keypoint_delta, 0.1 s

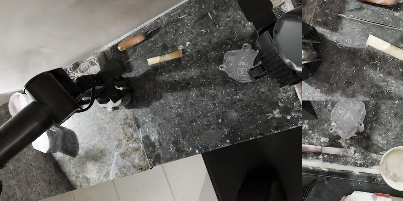R -14 710 41, 0 100 0, 88 0 47, 103. L -519 825 -28, 2 100 2, 60 0 -80, 33. Camera 851, -46 89 -8, 89 46 0

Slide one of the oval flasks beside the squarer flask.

R500500500500500500500500500 L484500493496500504500500496
